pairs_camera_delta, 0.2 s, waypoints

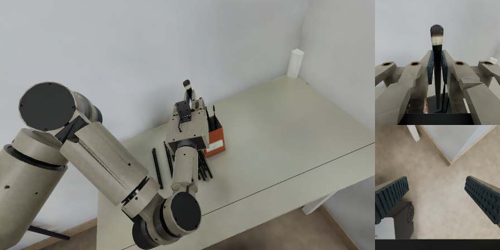R 642 529 486, 36 34 87, 90 14 -42, 76. L 8 -79 492, 5 -66 75, 94 -21 -25, 11. Base. Head 25 53. Camera 607, -23 -62 -75

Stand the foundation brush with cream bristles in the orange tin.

R: position x=+0 y=+0 z=+0 | L: position x=+7 y=+13 z=+15 rotation rx=-0.2 ry=-0.6 rz=+0.0 grip=-11 | base forward=+0 left=+0 turn_left=+0.0 | head pan=-0.4 tilt=-0.1
